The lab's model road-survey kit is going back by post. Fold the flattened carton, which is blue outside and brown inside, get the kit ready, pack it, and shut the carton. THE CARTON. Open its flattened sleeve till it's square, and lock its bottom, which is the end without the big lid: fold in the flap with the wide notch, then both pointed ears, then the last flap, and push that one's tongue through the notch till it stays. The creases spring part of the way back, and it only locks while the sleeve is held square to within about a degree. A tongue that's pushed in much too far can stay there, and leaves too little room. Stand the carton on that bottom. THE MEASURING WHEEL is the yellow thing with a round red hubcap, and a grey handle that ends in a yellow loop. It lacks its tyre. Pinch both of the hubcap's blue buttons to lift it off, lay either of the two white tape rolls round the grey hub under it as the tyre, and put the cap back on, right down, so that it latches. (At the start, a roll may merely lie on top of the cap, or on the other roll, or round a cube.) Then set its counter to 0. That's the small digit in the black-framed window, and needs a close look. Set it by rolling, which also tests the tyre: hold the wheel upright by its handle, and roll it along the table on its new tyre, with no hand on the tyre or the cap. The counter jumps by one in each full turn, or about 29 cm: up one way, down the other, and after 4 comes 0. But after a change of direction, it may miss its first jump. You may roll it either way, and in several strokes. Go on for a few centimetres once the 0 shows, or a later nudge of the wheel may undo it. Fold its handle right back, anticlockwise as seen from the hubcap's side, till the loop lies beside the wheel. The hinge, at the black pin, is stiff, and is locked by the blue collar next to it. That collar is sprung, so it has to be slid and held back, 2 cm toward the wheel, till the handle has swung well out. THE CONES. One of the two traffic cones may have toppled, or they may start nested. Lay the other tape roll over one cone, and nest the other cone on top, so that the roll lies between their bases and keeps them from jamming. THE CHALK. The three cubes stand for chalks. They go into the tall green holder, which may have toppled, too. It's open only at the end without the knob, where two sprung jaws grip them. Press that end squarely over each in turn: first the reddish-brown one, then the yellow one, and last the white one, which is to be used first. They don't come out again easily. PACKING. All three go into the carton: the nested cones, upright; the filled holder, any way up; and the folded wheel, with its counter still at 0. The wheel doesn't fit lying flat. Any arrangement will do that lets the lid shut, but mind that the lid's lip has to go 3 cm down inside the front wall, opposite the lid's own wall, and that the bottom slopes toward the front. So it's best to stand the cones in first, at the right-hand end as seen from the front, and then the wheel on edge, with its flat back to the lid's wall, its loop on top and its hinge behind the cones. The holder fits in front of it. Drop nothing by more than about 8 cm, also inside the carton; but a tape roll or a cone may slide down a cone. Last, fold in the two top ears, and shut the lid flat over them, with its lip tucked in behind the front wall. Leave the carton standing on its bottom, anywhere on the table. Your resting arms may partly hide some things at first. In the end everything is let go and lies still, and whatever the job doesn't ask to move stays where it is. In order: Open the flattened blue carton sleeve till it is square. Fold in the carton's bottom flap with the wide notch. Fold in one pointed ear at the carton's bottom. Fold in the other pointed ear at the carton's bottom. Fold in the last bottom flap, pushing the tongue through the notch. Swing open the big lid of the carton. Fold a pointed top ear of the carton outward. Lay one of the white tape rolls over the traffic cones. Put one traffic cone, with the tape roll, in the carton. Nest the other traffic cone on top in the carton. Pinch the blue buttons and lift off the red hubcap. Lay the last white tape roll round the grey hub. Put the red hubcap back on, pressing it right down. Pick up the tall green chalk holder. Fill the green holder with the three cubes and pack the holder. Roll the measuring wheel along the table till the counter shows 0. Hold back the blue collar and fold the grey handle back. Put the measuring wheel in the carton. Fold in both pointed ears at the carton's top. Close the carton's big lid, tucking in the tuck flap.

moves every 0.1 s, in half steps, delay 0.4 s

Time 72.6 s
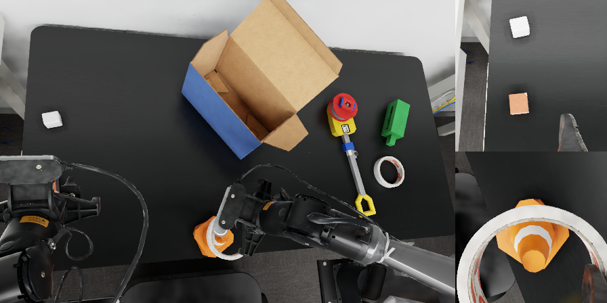C570 R547672259477597506530501595011 L467648269497582557600499506038

R497536497
R499534496
R501536494
R501532494
